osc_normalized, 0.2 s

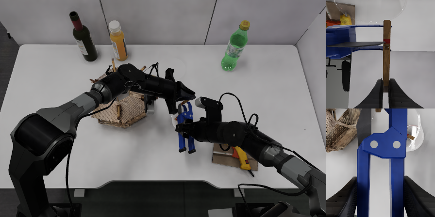R 258 -80 137, 34 52 -79, 3 -84 -54, 47. L 350 -90 184, 6 -85 -53, 100 7 0, 6. Camera -5 -8 859, 42 0 -91, 1 -100 0

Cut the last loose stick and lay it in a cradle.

[0.000, 0.000, 0.000, 0.000, 0.000, 0.000, 0.07, -0.034, -0.006, -0.003, 0.000, 0.000, 0.000, 1.00]
